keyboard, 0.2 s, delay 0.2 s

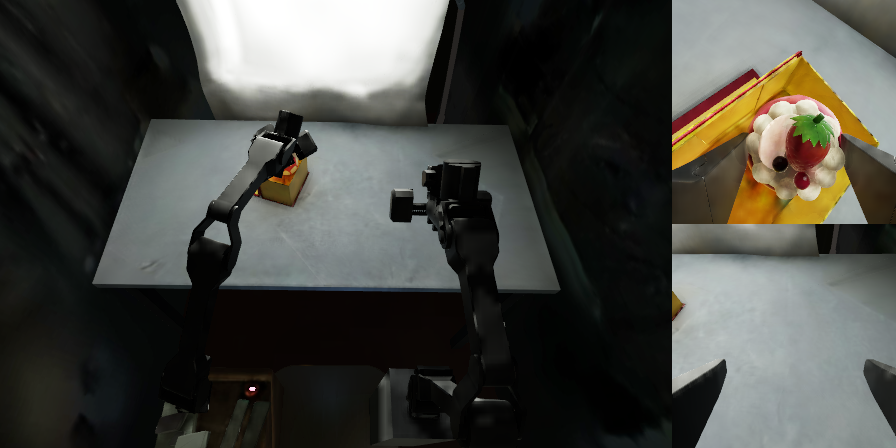R 208 646 464, 1 64 77, 100 0 -2, 86. L -136 806 706, -10 76 64, 86 -26 44, 53. Camera 919, 1 85 52, 100 -2 0

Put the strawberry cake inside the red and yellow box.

L> a1 f3 w1 x6
